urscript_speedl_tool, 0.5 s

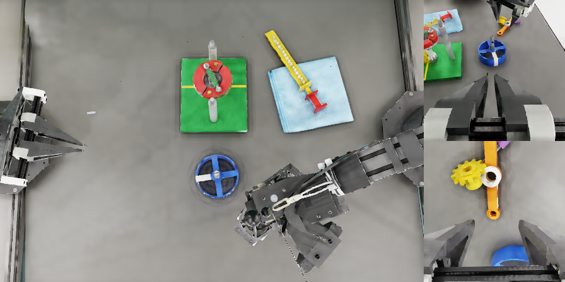R 99 740 21, 16 99 2, -65 12 -75, 48. L -241 593 110, 92 36 -13, -13 0 -99, 5. Camera 805, -3 98 20, 100 3 0

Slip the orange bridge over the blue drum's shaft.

speedl(in_tool([0.002, -0.011, 0.009, -0.10, -0.01, 0.02]), a=5) # right
rq_move(95) # right
speedl(in_tool([0.000, 0.000, 0.000, 0.00, 0.00, 0.00]), a=5) # left
rq_move(238) # left
